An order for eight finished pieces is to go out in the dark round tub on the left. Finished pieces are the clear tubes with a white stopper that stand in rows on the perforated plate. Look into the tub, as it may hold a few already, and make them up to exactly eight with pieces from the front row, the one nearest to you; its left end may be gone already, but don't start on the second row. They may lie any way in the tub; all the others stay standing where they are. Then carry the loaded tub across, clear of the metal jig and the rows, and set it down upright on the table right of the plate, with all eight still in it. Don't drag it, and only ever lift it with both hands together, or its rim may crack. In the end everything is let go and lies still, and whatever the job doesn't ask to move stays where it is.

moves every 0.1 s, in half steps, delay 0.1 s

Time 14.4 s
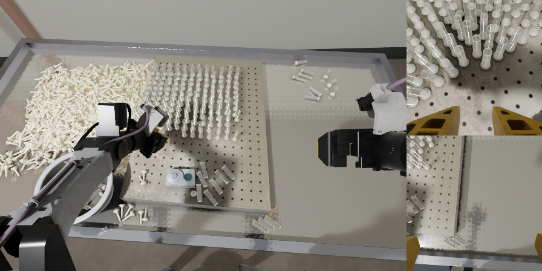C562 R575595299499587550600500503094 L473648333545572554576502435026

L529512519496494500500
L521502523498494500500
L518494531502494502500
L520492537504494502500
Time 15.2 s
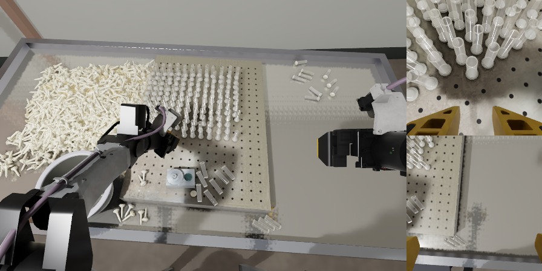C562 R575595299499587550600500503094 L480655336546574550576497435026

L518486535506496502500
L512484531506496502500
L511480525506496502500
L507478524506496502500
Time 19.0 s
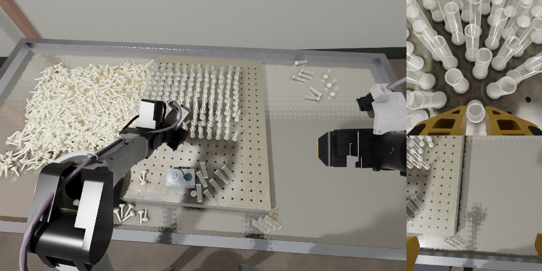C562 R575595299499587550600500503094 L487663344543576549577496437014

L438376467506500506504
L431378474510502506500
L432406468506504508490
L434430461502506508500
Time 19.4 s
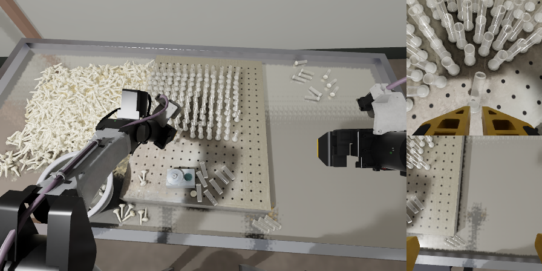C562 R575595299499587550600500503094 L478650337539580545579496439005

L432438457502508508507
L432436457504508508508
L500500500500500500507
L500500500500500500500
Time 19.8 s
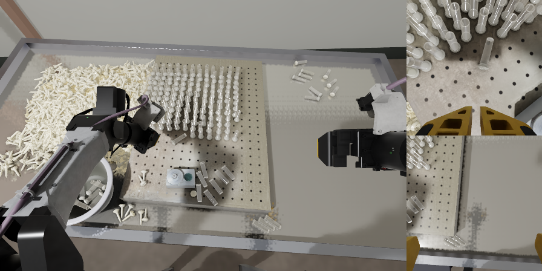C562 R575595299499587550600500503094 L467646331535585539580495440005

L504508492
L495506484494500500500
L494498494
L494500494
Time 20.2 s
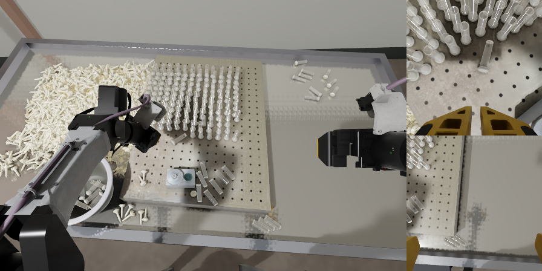C562 R575595299499587550600500503094 L468646331535585540580495440006

L510516505494508506522
L527536515491518512522
L539552526489526515510
L549562525489532517500
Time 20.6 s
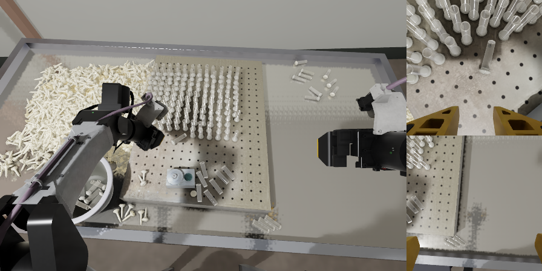C562 R575595299499587550600500503094 L469649334534587536578495438027

L545562524489532519500
L539558524491532520500
L525540515495524516500
L517538511497518512500
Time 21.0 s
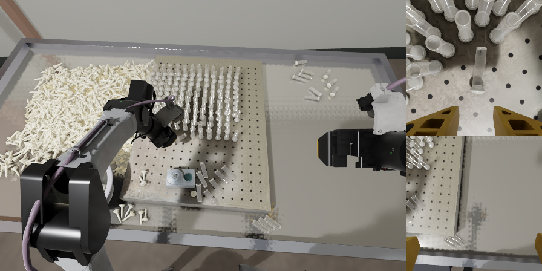C562 R575595299499587550600500503094 L476658337532592525569496428027

L516536509500514508500
L517538511500512506500
L516534505498512506500
L512528505500508504500
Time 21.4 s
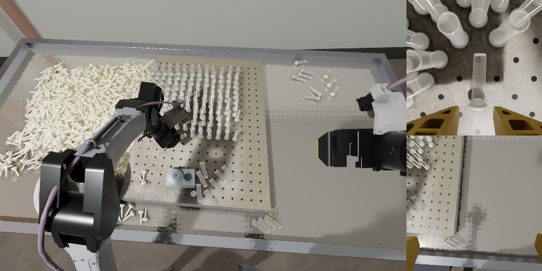C562 R575595299499587550600500503094 L479665339529593521564497423027

L510522506502506502500
L508520504
L508524500
L508524496
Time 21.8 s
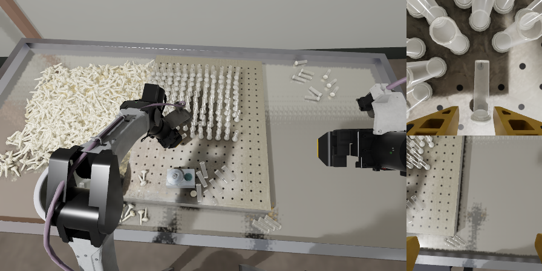C562 R575595299499587550600500503094 L480668341529593521563498423027

L508526494
L508526494
L506528490
L505526488496504502500
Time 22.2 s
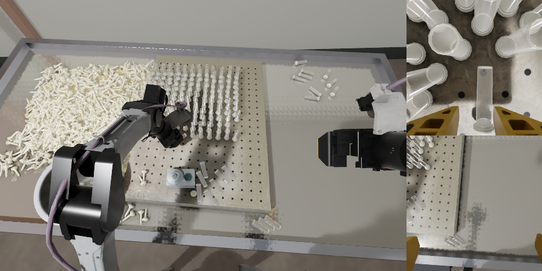C562 R575595299499587550600500503094 L480669342529593522563499422027

L505524486496504502500
L503522484494504502500
L503522484494504502500
L503522484494504502500
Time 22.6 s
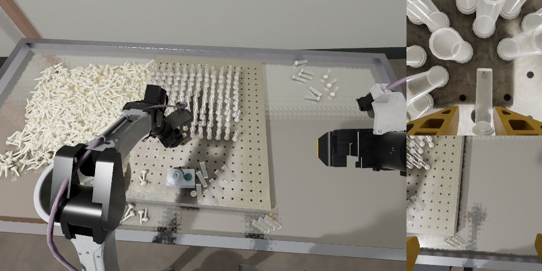C562 R575595299499587550600500503094 L481670342529593523563500422027

L503522484494504502500
L503520484494504502500
L503514486
L501510488
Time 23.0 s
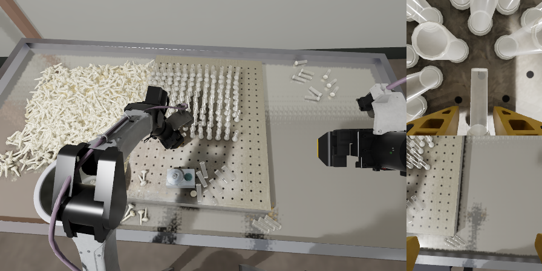C562 R575595299499587550600500503094 L481672341529593521562499422027

L500506492
L498502496
hold
hold
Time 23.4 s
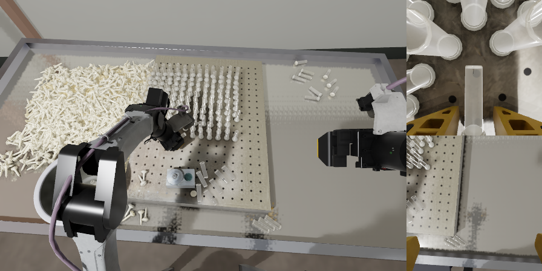C562 R575595299499587550600500503094 L481673340528594520561498421027

L504500504
L508500508
L507498510
L507496512
L507496512
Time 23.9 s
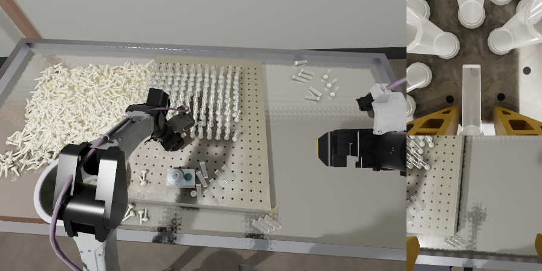C562 R575595299499587550600500503094 L481673340528594519561498421027

L507496512
L507496512
L507496512
L505496510
L502496506
L500496504
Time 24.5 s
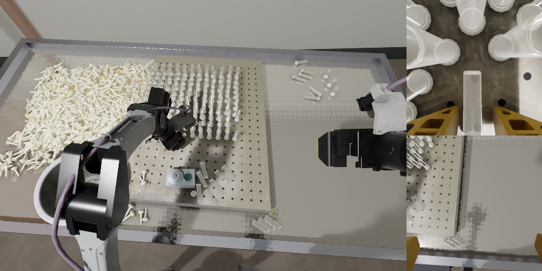C562 R575595299499587550600500503094 L482673341528594519561498421027

L500496504
L500496504
L500494504502498498481
L500494502502498500481
L500494502502500500491
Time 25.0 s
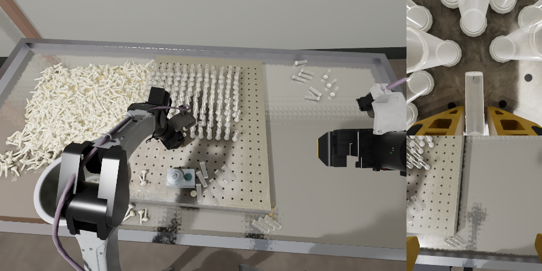C562 R575595299499587550600500503094 L482673341528594519561498421017

L500494502502500500493
L498472500502500500493
L496450500502500500493
L482408493
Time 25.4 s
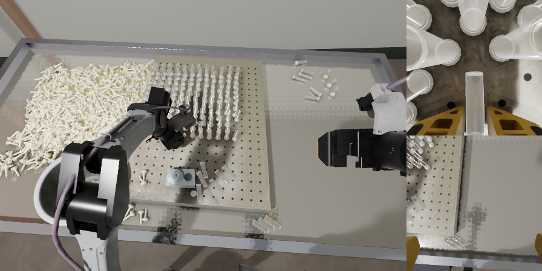C562 R575595299499587550600500503094 L482673340528594518562497421016

L470370492508500498490
L453354488514498499490
L434352491520496497490
L427380484520496497490
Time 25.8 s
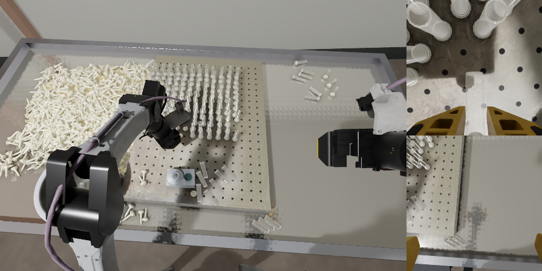C562 R575595299499587550600500503094 L480664336527596512562492422016

L429408476514496499490
L432432464510498499490
L432446453504498498490
L431456446
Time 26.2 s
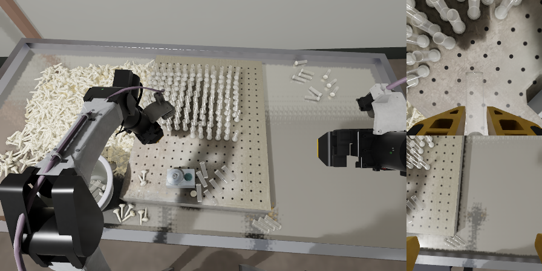C562 R575595299499587550600500503094 L466649333526595520567498426016

L431460444504498498490
L433464445
L433464443504500498490
L433470445504500498490
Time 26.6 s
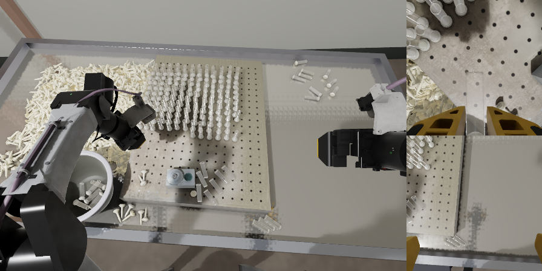C562 R575595299499587550600500503094 L454645327524595520570497429016

L433474445504500498490
L433478443504500498490
L433482441504500498490
L435486441504500498490
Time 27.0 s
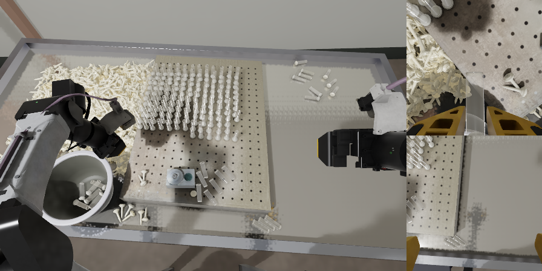C562 R575595299499587550600500503094 L442643320523595521573497432016

L437490443504500498490
L439496443504500498490
L439500443
L443506443504502498490
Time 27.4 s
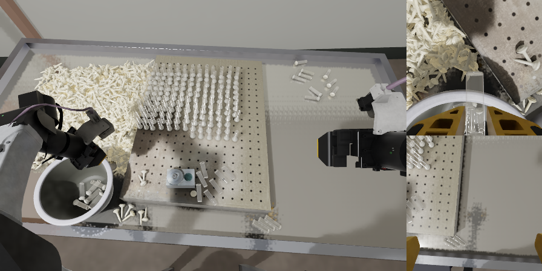C562 R575595299499587550600500503094 L429643313522595522576497436016

L445512445504502498490
L451522447504500498490
L450530453506500500490
L460542460506502500490
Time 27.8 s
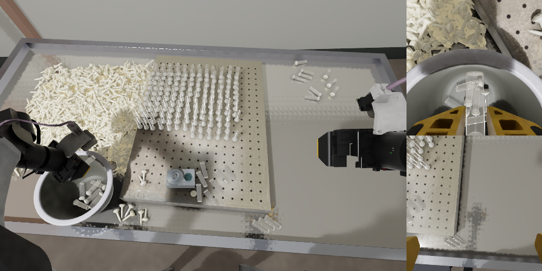C562 R575595299499587550600500503094 L418648306521595522579496439016

L466550462506504498490
L480564467504504496490
L485576471502506496490
L499582474498506494490
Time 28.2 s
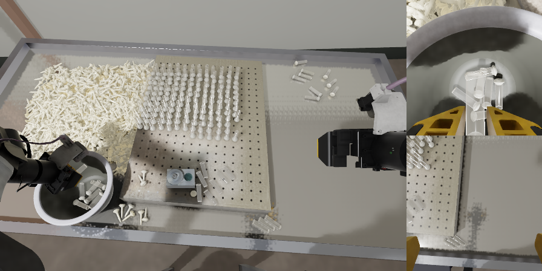C562 R575595299499587550600500503094 L411656303518595526580501440016

L507576476496506492490
L509562478498504492490
L509540482500502494490
L509534482498502492490
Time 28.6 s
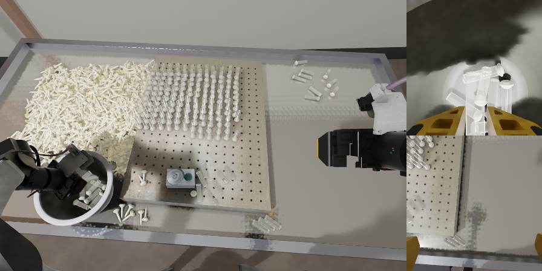C562 R575595299499587550600500503094 L410666301519595525579500439016

L509532484500502494490
L509536484500502494490
L511532481498502492490
L511530481498502492490
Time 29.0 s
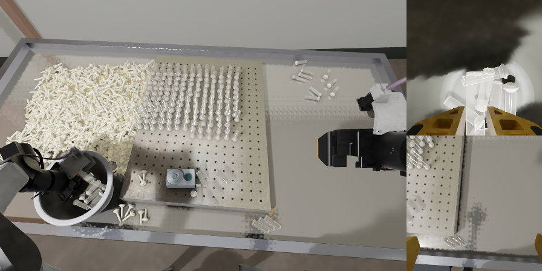C562 R575595299499587550600500503094 L409670301519595525579500439016

L511528483500502494490
L511528485500502494490
L513526483498502494490
L513522483498502492490
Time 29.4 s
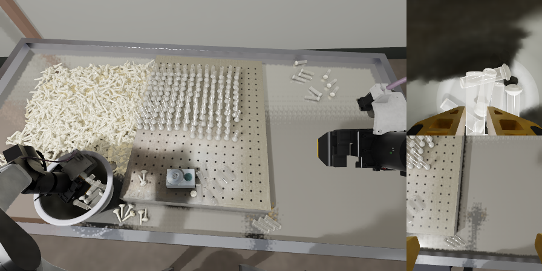C562 R575595299499587550600500503094 L409673301519595525579500439016

L513516483498502492490
L511512485500502494490
L511510485500502494490
L511510485500502494490
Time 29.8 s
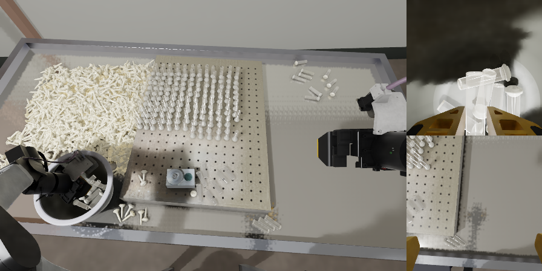C562 R575595299499587550600500503094 L409674301519595524579500439016

L511510485500502494490
L509506488
L504502494
hold
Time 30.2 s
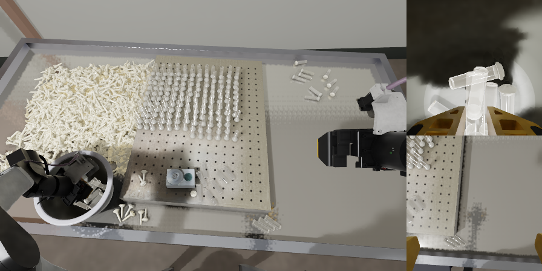C562 R575595299499587550600500503094 L411676299522595524579497438016

hold
hold
hold
L500496500500500500514
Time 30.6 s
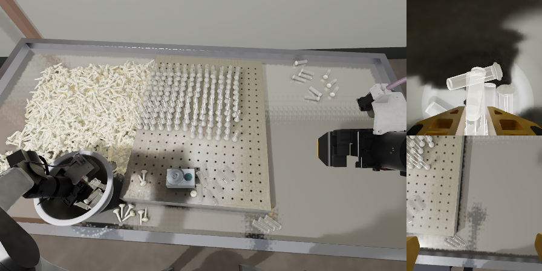C562 R575595299499587550600500503094 L411676299522594524578497438016

L500496502500500500511
L502468502500500500507
L504440502
L517394517
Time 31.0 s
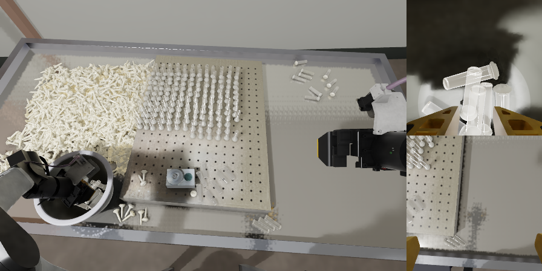C562 R575595299499587550600500503094 L411676298523595523578496438027

L520356541514500507500
L537352558524498505500
L559368561526498499500
L571400554520496493500
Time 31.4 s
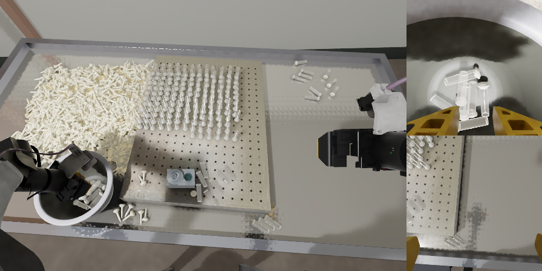C562 R575595299499587550600500503094 L417658300525594524577496437027

L574418550518496491500
L574432550516494491500
L576436548516494491500
L580442548516494491500
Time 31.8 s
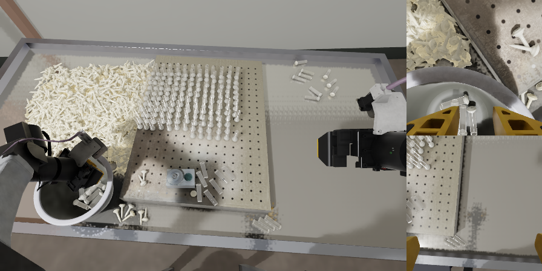C562 R575595299499587550600500503094 L429649305529591530577496436027

L580446548516494491500
L584456542515494489500
L586466540513494487500
L588476535511492487500
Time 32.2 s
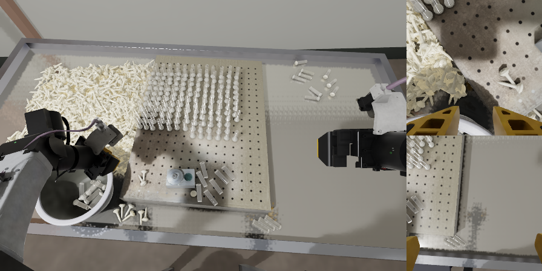C562 R575595299499587550600500503094 L442644313533587538576500435027

L589484531509492484500
L587488528507492484500
L587490530507492486500
L587494530507494486500
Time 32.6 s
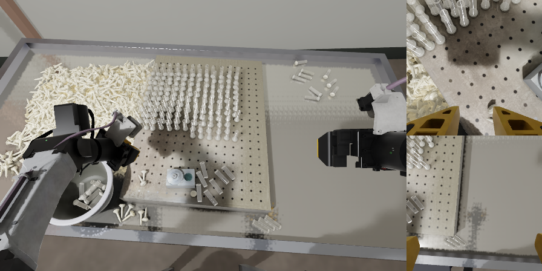C562 R575595299499587550600500503094 L455642320537581544576501435027

L585500530505494486500
L581510530505492488500
L578520532503492488500
L574536532497492490500
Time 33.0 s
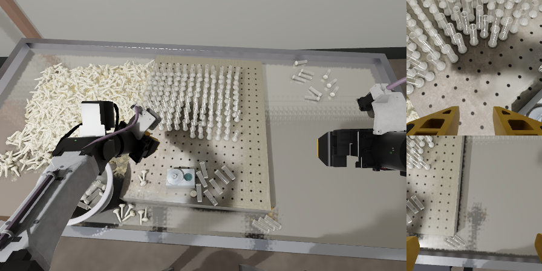C562 R575595299499587550600500503094 L469640327543574552575503434027

L570546534494490492500
L543538522492490496500
L537536520492490500500
L535532524494490502500
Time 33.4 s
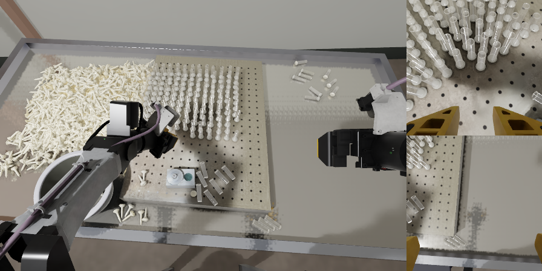C562 R575595299499587550600500503094 L480645332547571553575500434027

L537532530494490504500
L527522523496492504500
L518508531500492502500
L516496537506492502500
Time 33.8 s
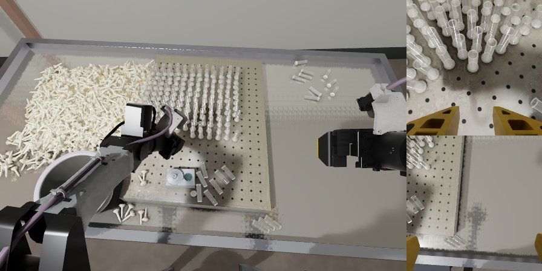C562 R575595299499587550600500503094 L485651333546574550576497435027

L520498539504494502500
L520500535504494502500
L518496535504494502500
L516494531504494502500
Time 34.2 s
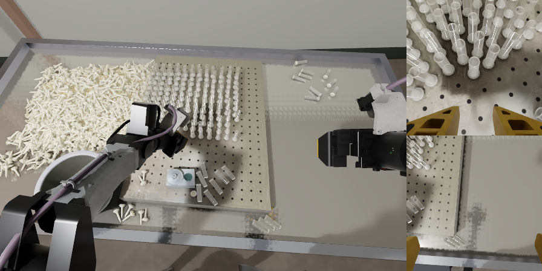C562 R575595299499587550600500503094 L487653335546574550576497435027

L518494533506494502500
L518494533506494502500
L515494529504494502500
L509490526504494502500
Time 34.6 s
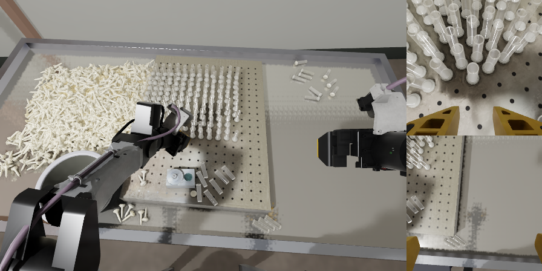C562 R575595299499587550600500503094 L489655336546574550576497435027

L507486524506494502500
L507484524506494502500
L507486524506494502500
L507486522506496502500
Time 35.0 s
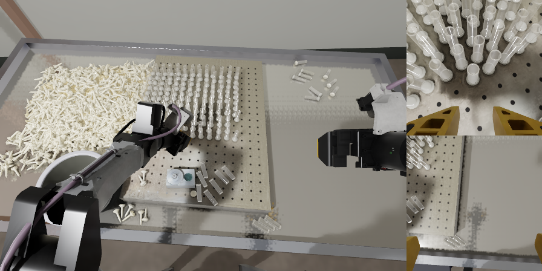C562 R575595299499587550600500503094 L489655337546573550576497436027

L505488518
L501494510
L502500506
hold
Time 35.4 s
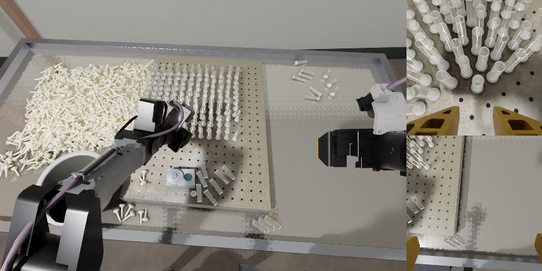C562 R575595299499587550600500503094 L490653339544573553577499437027

hold
hold
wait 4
L508512508
L515524515
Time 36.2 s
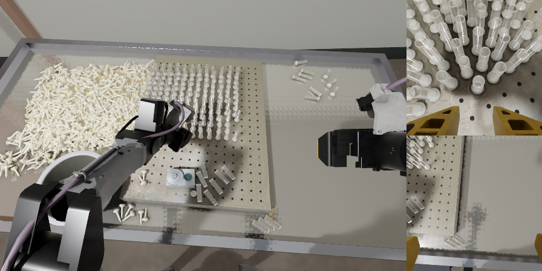C562 R575595299499587550600500503094 L490654340544573553578499437027

L519532517
L515534511
L509526510
L507518510
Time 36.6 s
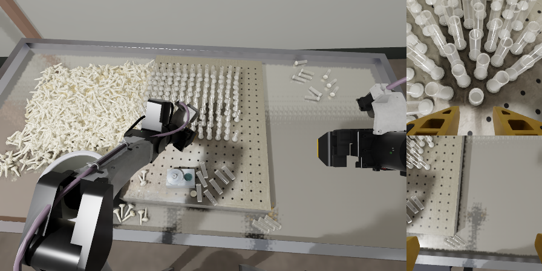C562 R575595299499587550600500503094 L493658343545573552577499436027

L505514510
L506516508
L506516508
L506518508
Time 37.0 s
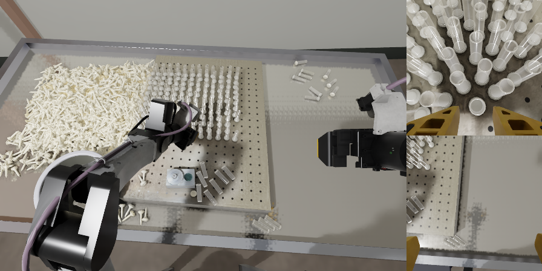C562 R575595299499587550600500503094 L494660344545572553577499436027

L504514504
L502508502
hold
hold
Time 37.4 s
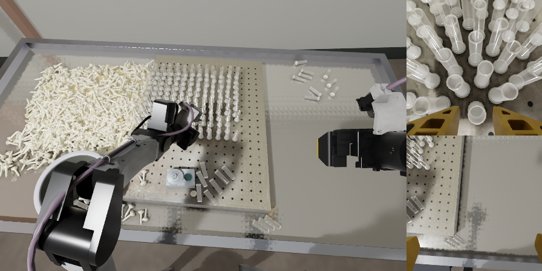C562 R575595299499587550600500503094 L495662345544573553577499436027

L498504500
L498504500
L498504498
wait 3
L500502498498500500482
L500500498498500500482
L500500498498500500492
L500500500498500500495
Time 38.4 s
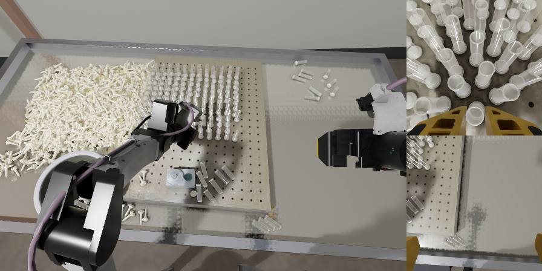C562 R575595299499587550600500503094 L495662345544573553577499437014

L496476498500500500495
L494454496500500500495
L471422483500500502490
L447392471502500502490
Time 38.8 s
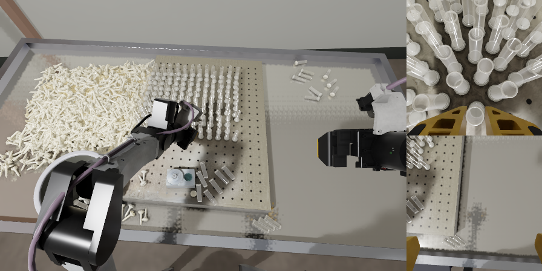C562 R575595299499587550600500503094 L495662344543576549578497437014

L435378473506500502504
L427378482510502505500
L429402478508504504490
L433422471506508506490
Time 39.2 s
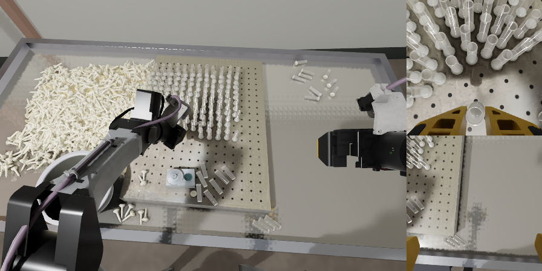C562 R575595299499587550600500503094 L484650338539580545580496440014

L432432464504508506504
L430430466504508506500
L428430466506508506490
L428432468508508506490
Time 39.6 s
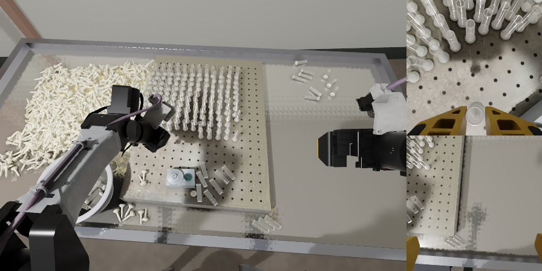C562 R575595299499587550600500503094 L472646331534586538580495440014

L428440464506508506504
L428444464506510506500
L428448464506510506490
L428450464506510506490
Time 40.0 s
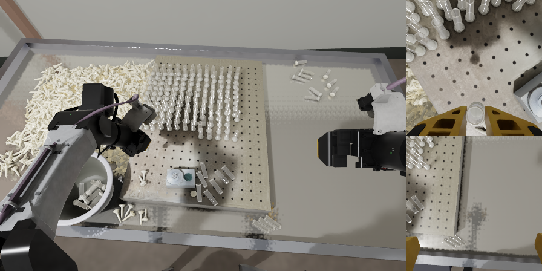C562 R575595299499587550600500503094 L460642324531589533580494441014

L428454462506510508504
L428458462506510508500
L426462462504510508490
L424466462503510510490
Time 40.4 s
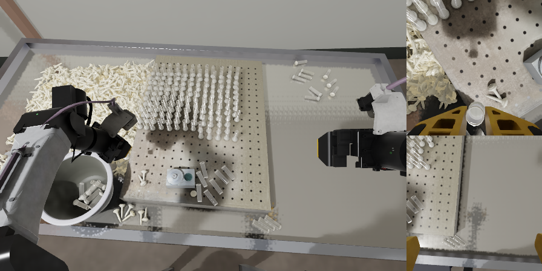C562 R575595299499587550600500503094 L447640318528592527580493441014

L422474462503508512504
L422484460501508512500
L420492458499508514490
L420498458499508514490
